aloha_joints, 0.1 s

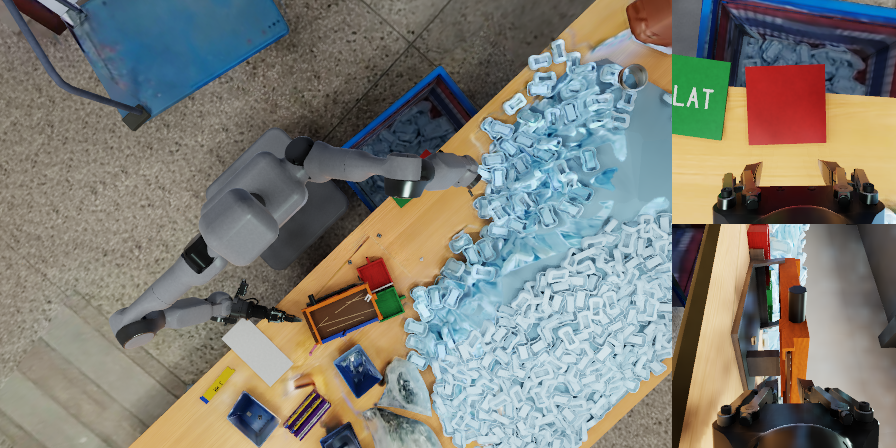R joints -77 9 -19 112 -38 -10 52, 372 -209 62, 82 57 -1, 1 0 100, 19. L joints 104 65 4 -95 40 -25 -30, 356 525 48, 1 0 -100, -9 100 0, 60. Camera 153 167 2011, 3 -2 -100, 69 72 1
[1.809, 1.130, 0.069, -1.656, 0.692, -0.428, -0.519, 0.68, -1.337, 0.166, -0.332, 1.952, -0.656, -0.182, 0.903, 0.22]

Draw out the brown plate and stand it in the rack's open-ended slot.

[1.809, 1.130, 0.069, -1.656, 0.692, -0.428, -0.519, 0.68, -1.310, 0.191, -0.319, 1.950, -0.662, -0.174, 0.859, 0.23]
